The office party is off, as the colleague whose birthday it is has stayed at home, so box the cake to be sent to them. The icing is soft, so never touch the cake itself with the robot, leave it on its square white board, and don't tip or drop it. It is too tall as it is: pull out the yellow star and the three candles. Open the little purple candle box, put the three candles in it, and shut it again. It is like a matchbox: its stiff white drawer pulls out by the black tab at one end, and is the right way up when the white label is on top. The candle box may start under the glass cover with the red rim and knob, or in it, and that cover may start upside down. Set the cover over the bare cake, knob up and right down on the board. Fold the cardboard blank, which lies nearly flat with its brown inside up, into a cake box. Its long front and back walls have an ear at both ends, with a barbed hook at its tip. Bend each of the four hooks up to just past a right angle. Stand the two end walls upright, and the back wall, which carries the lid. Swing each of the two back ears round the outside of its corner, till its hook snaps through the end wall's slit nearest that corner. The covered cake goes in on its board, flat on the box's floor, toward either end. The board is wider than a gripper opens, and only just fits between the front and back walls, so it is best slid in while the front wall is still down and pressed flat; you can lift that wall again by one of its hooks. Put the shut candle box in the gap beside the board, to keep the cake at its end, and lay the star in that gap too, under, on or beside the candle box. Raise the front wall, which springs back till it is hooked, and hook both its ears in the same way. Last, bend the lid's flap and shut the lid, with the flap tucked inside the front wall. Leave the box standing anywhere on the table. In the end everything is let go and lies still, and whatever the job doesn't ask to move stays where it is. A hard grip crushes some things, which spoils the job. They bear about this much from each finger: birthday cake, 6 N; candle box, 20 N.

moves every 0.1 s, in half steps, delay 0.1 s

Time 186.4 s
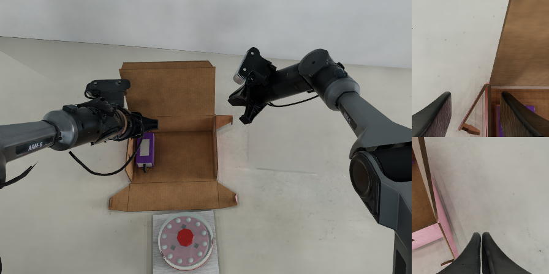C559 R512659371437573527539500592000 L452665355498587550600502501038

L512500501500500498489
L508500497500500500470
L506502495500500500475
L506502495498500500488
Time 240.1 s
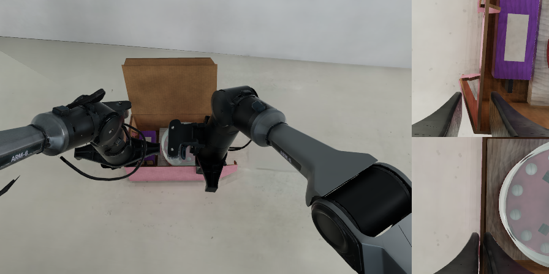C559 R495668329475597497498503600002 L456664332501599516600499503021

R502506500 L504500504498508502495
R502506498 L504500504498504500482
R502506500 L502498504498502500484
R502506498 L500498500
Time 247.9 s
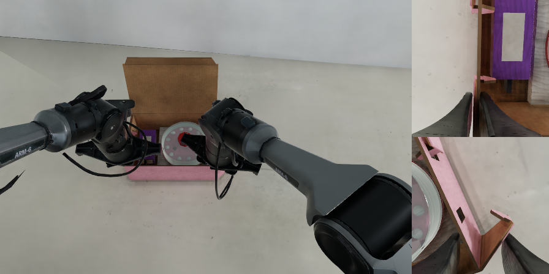C559 R506668331503599514593503463033 L456665332501599515600500499005

R499502508497454492494
R499502508497454492493
R499502506497456492495
R494502505497468494494
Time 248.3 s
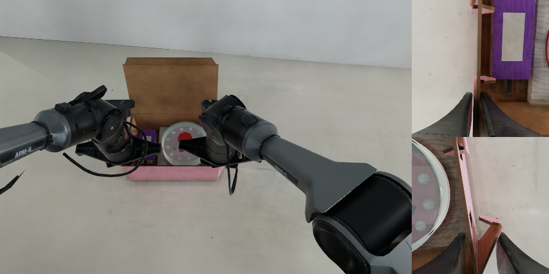C559 R506668333503599515599499488024 L456665332501599515600500499005

R492502505498480498495
R490502505498490498494
R488504503498492500495
R488504503498496500482
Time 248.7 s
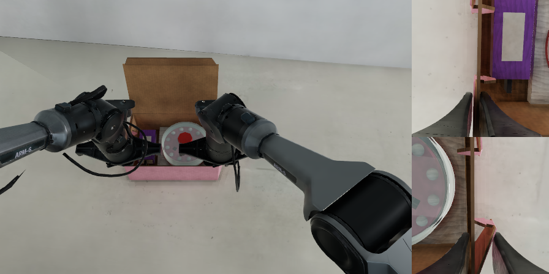C559 R507668333504599515600496500017 L456665332501599515600500499005

R490502501498498500484
R496504500498500500495
R498504502
R498504502
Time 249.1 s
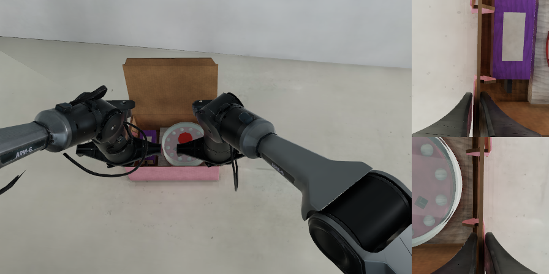C559 R505668333503599515600497501005 L456665332501599514600499499005

hold
hold
hold
hold
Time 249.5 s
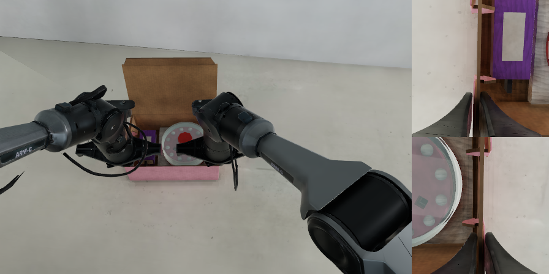C559 R505668334503599515600497502005 L456665332501599514600499499005

hold
R500502500500500500514 L500500502502500500514
R500502500500500500514 L500500502502500500514
R500502500500500500510 L500500502500500500511
R498496500
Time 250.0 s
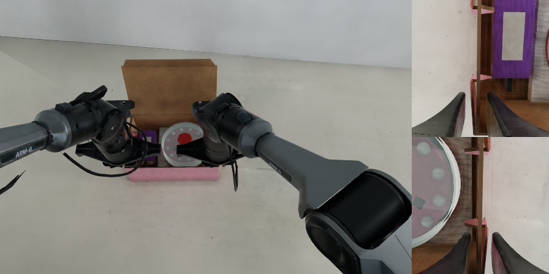C559 R506669334504599514600496502017 L456665332500599514600500499017

R498494500
R498494500
R498494500
R498496500
R498496500
R498496500
R498468500 L500472502
R498440500 L500444502
R496432504506488497500 L477432490500494500512
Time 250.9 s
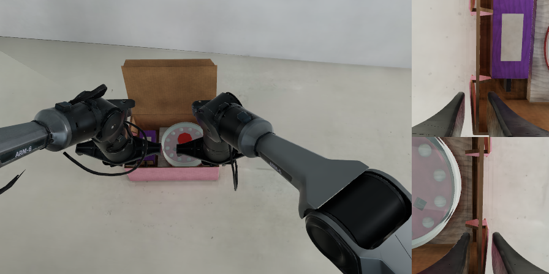C559 R505667334503599514600496501017 L456663332500599514600500498018

R496438504512476495500 L454436478502486500512
R496458504512474495500 L451454475500486500506
R495466509513470493514 L439470468498484500512
R491466511515468490514 L430478461496482500511
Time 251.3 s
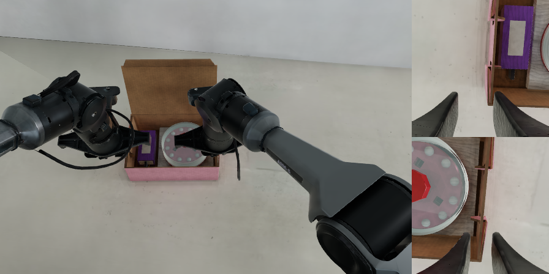C559 R505658336503598519599495510020 L451652331500599516600499503031

R491468513515470492508 L434484462496484500506
R489464515517468492500 L432484462496482500500
R488460519519466492500 L428484459496482500500
R488462519518468494500 L434486462498484500500
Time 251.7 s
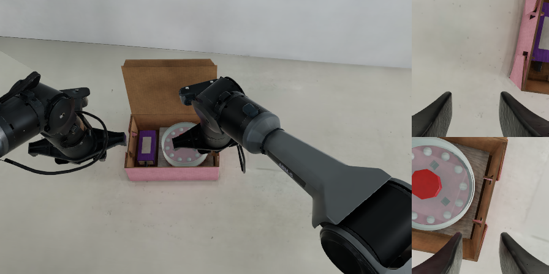C559 R504654338503596526596490525030 L440648326498599516599499513039

R486462519518468494500 L432486460498486500500
R484458522520466494500 L430486459496484500500
R486462519518470494500 L436488462496486500500
R484458522519464492514 L461496474496490500500
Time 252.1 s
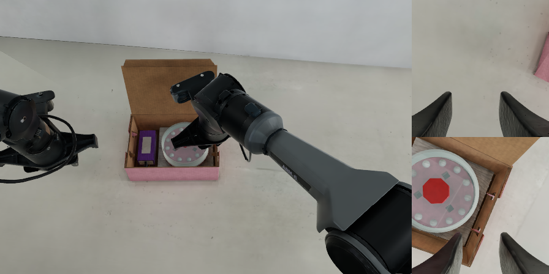C559 R502650341500594534590485540030 L429644321497599516598499522039

R482452524521460492514 L482504482
R480448526525456492507 L495506488
R479444528527454491500 L497506490
R479444530527454491500 L499506492
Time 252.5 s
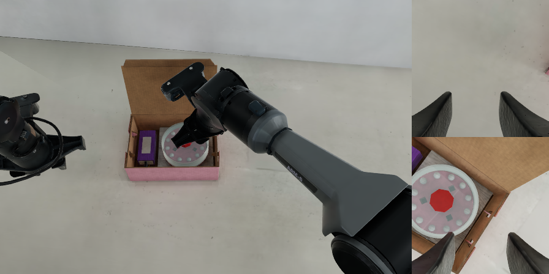C559 R500644345495590542580478556043 L426643319496599515597500525039

R479446528525452492500 L499506492
R479446528525454492514 L499506494
R481444530525454492514 L500504496
R481444532525456493508
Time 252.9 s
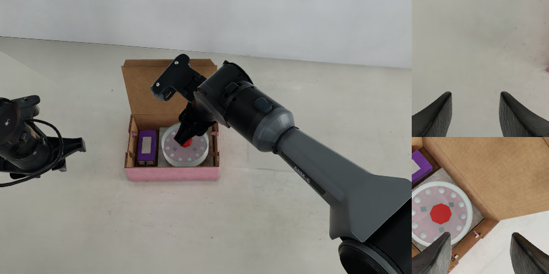C559 R496637349487585551561466572053 L426644318496599514597500525039

R483444532525456493500
R483446532525456493500
R481446532525456493500
R481446532525456493500
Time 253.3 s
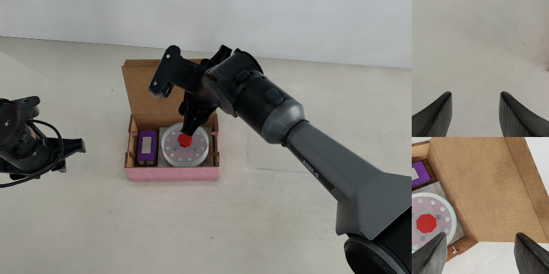C559 R494630354477579556540455580057 L426644318496599514597500525039

R481446532525456493500
R486464523518470496500
R488472523514472497500
R488480523512476497500
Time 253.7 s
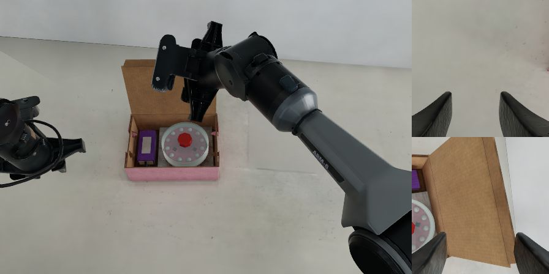C559 R491621359467573559520444580057 L426644318496599514597500525039

R488482523512474497500
R492490517508482497500
R494496517506484497500
R494498517506486497500
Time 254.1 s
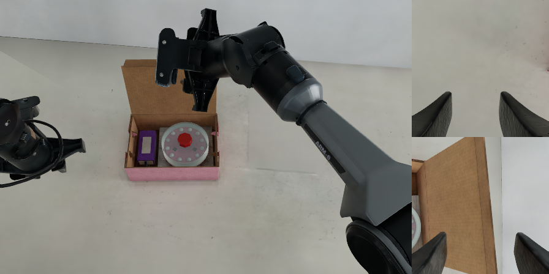C559 R489618362460570559509439579057 L426644318496599514597500525039

R496500517506484497500
R496500517506484495500
R496500518506484497500
R497502514504488498500
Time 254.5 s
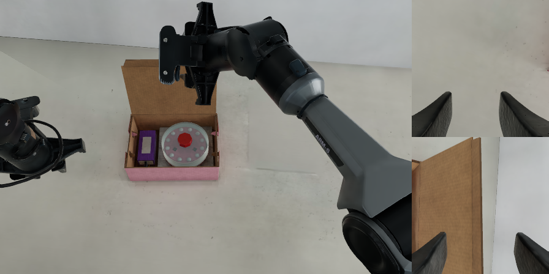C559 R488616364456568559502435576057 L426644318496599514597500525039

R499506508502492498500
R498508504
R498508502
R498506502
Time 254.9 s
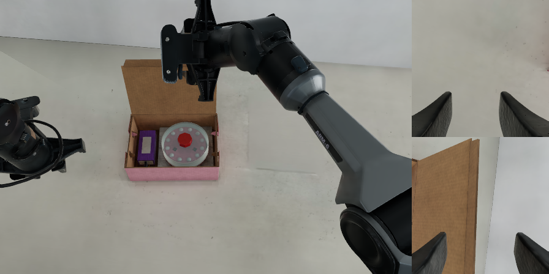C559 R488616366454567558498433574057 L426644318496599514597500525039

R498508502
R500506500
R502504500
hold
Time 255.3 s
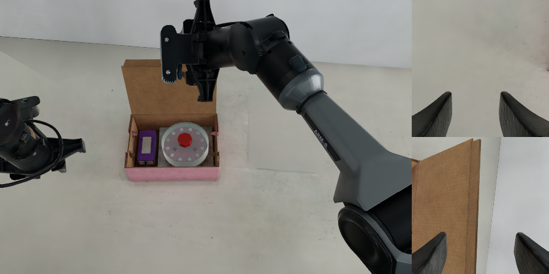C559 R487616366454567558497434575057 L426644318496599514597500525039

hold
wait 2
R499518510
R500536522502502502500
R501548530504502504500
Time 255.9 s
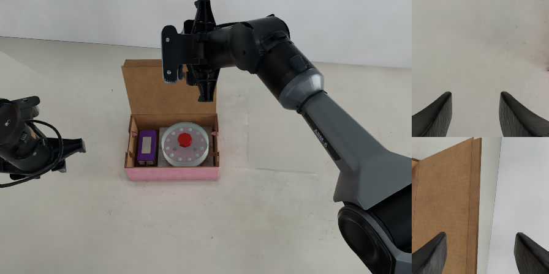C559 R487618366454568557497434575057 L426644318496599514597500525039

R502554536507502505500
R503538526
R501520514
R501504506
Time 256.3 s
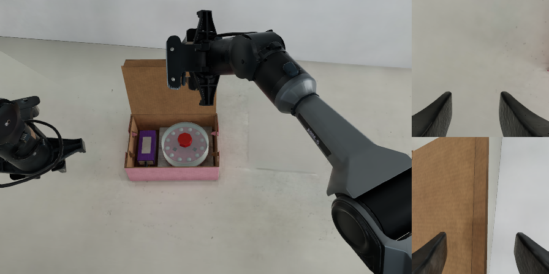C559 R488625370453566559499433574057 L426644318496599514597500525039

hold
hold
hold
R500502496502500500487
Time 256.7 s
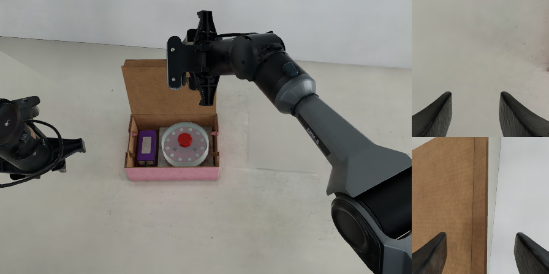C559 R488625371453565559499433574057 L426644318496599514597500525039

R499506490500500500487
R499506486500500500478
R496500482502500500484
R495490486504500502462
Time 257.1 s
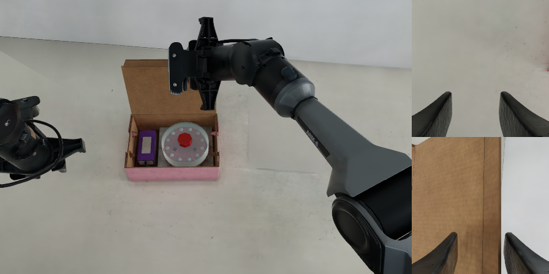C559 R489629370454566559499434575035 L426644318496599514597500525039

R493486491502498502469
R495492490500498500483
R493496491
R493496489
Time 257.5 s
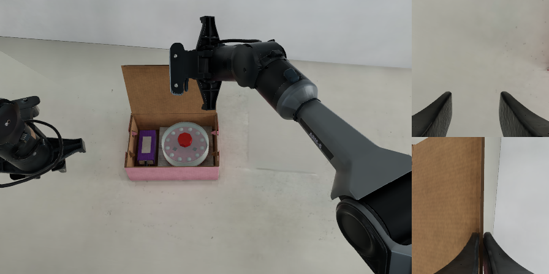C559 R489627370454565560499431573002 L426644318496599514597500525039

R493496489
R494496482514500501498
R495498474530500501498
R494498478544500500498
R495500488550500499498
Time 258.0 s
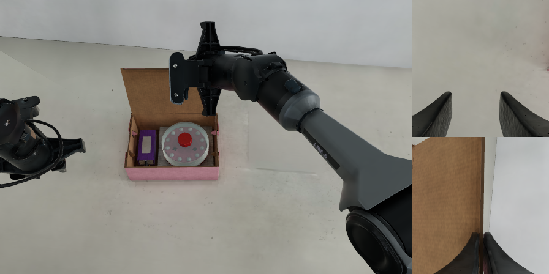C559 R489627368454559566499425566002 L426644318496599514597500525039

R493500495550498499498
R493502495552498499498
R493502495552496499498
R493502495554496499498
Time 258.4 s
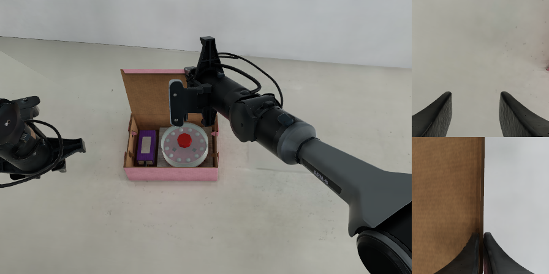C559 R489627367454539580500410544002 L426644318496599514597500525039

R493502495552496497498
R496502498554498497498
R496504498554498497498
R496504496556498497498
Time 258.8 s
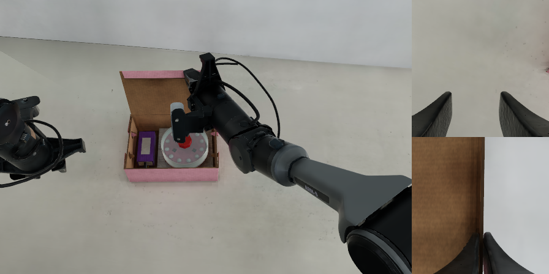C559 R489626366453516587500402518002 L426644318496599514597500525039

R495502492556498495498
R495504486556498495498
R495502488540498494498
R495502490523498494498
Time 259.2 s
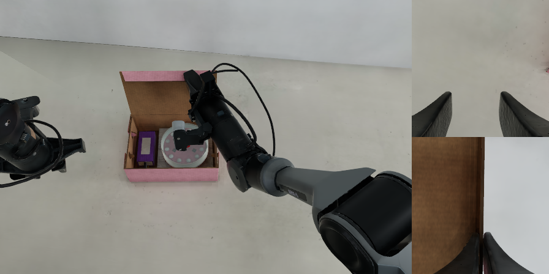C559 R489626365453492588500400491002 L426644318496599514597500525039

R495502494510498495498
R496502496507498493498
R496502496507498493498
R496502496505498493498
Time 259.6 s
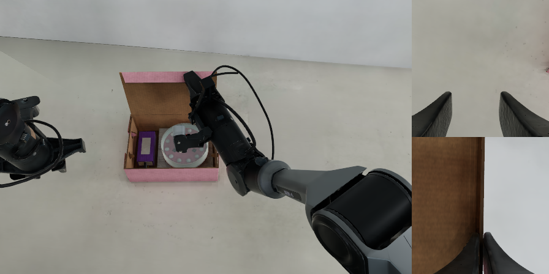C559 R489626364453488588500401486002 L426644318496599514597500525039

R496502496505498493498
R496502496504500496498
R496502496504500496498
R496502498
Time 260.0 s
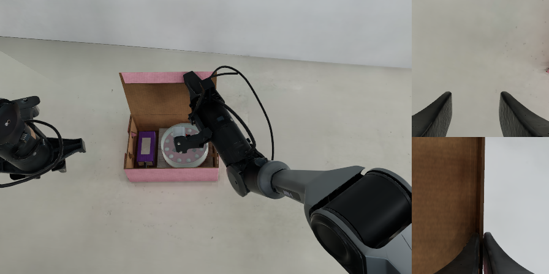C559 R489626364453486587500401485002 L426644318496599514597500525039

R498502498
hold
hold
hold
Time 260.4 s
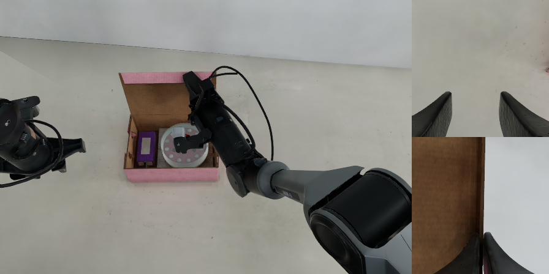C559 R489626364453486587499401484002 L426644318496599514597500525039

R498502500500500498528
R500502500500500498528
R500502500498498502519
R502502504493500509500
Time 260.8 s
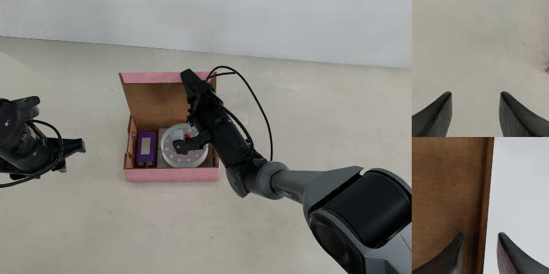C559 R488626363452486586493402480027 L426644318496599514597500525039

R504500504493500511500
R504500504495500509500
R504500504497502506500
R503506474498502502527
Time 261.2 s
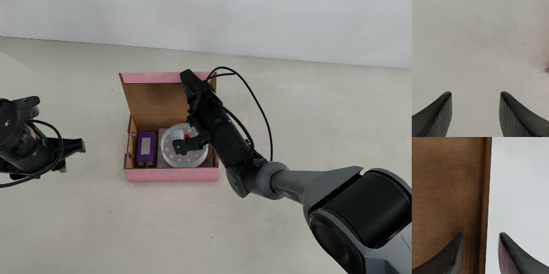C559 R487627363451486586497402483028 L426644318496599514597500525039

R501514444500502500527
R500512436502500500515
R500490454492498501500
R502474478478496504500
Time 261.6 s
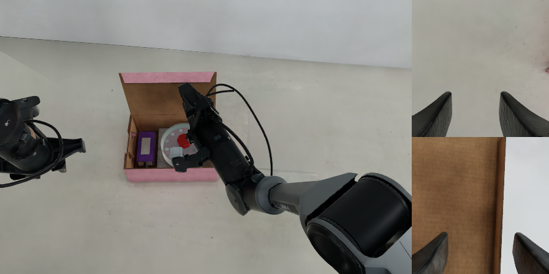C559 R487632356451491586496401487055 L426644318496599514597500525039

R505468491466496503500
R504474496460496504500
R504480500458496502500
R503480508458498502500
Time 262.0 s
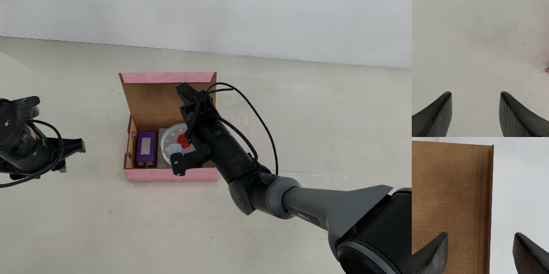C559 R486629353448506585497400505055 L426644318496599514597500525039

R501476514458498502515
R500474516458500502515
R502476516458502500508
R502478518460502498500
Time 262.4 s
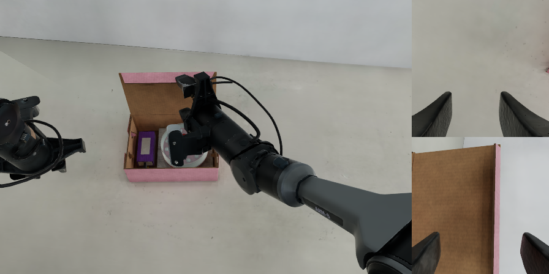C559 R486629354448528581498405531069 L426644318496599514597500525039

R504482520460504498500
R506482520459506496500
R508486521459508496500
R506494520459506494500
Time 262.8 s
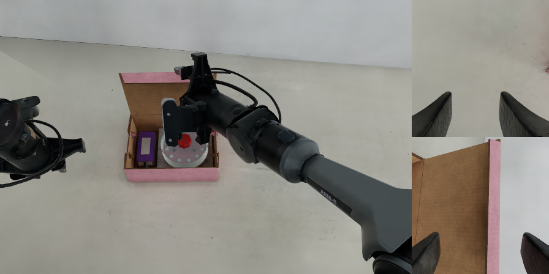C559 R485627357451547574498415552069 L426644318496599514597500525039

R506504520457508494500
R508510519457510492500
R510510519457514490500
R512510519459514488500
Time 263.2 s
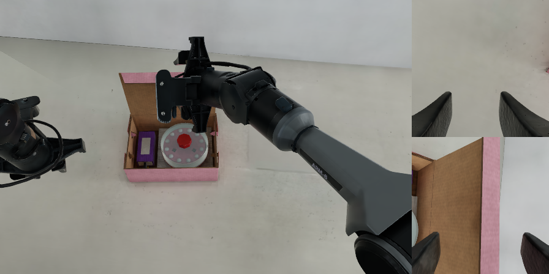C559 R485628359455564562499430571069 L426644318496599514597500525039

R511506513471510491500
R513504507485506493500
R511500505
R509498507
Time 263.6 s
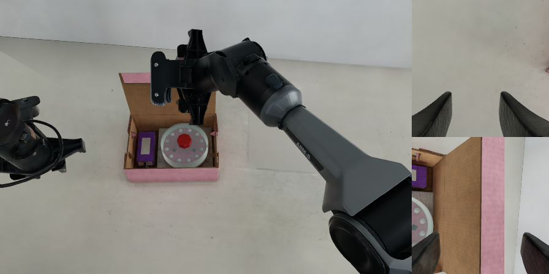C559 R485629360461575553500442582069 L426644318496599514597500525039

R507496509
R507494509
R507494507
R505496506
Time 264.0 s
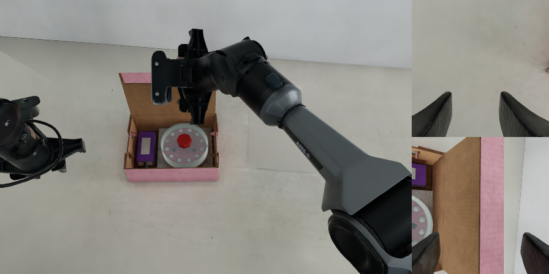C559 R486629361462575553500442582069 L426644318496599514597500525039

hold
hold
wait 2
R493514509
R486526517
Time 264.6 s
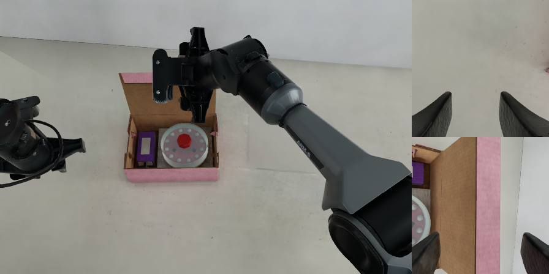C559 R486629361462575554500442581069 L426644318496599514597500525039

R480536524
R476540526500498500500
R482524518
R487506509
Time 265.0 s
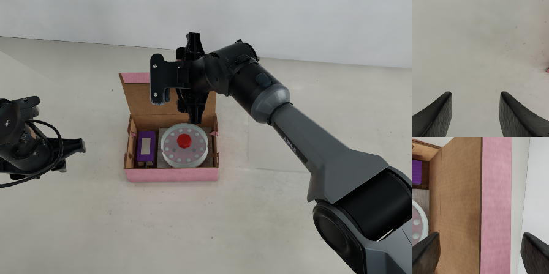C559 R484636364463577552499443582069 L426644318496599514597500525039

R492494505
R492490503
R493500475500500504500
R493510446
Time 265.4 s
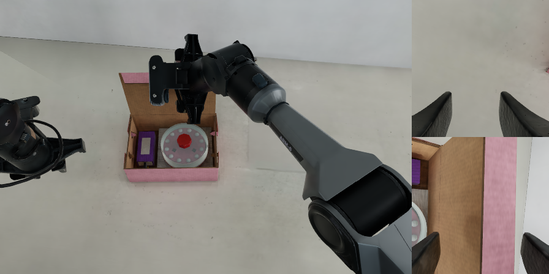C559 R484637365463577552498443582069 L426644318496599514597500525039

R492514422494500503500
R489508413490500505500
R489514409488498503492
R489522405486498501492
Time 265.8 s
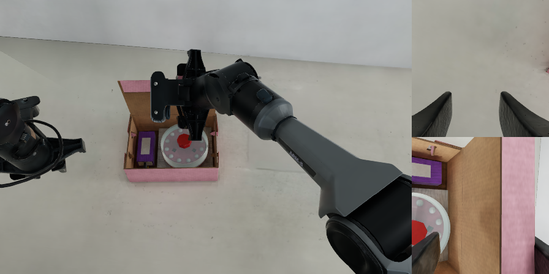C559 R485639356463578551500445584068 L426644318496599514597500525039

R489538407482498502489
R489548411480498500492
R491540433484498500500
R492544442484500500493
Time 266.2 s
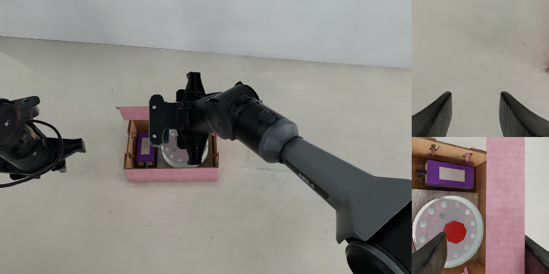C559 R485643344462580546499450587057 L426644318496599514597500525039

R493550446482500502494
R493552446482500500500
R493554450482498500500
R496550456484498498500
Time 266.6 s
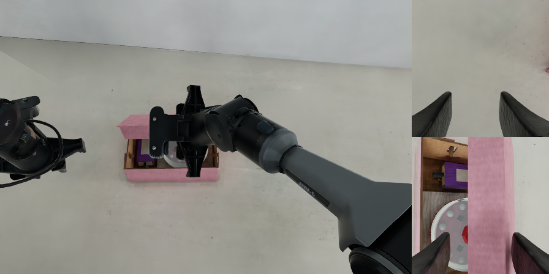C559 R484647340462582543501454589051 L426644318496599514597500525039

R496548460486498497500
R497544464486498497500
R497544464486498497495
R497544464486498497495
